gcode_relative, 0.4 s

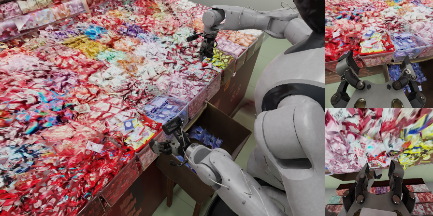R 517 -376 241, 8 -1 -100, -16 -99 0, 56. L 358 232 242, 95 -17 -26, -18 -98 1, 121. Camera 41 650 882, 44 -58 -69, -79 -61 0

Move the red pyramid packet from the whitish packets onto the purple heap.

T1 G91 G1 X-0.2 Y-0.7 Z-0.8 A0.1 B0.1 C0.0 S55.6
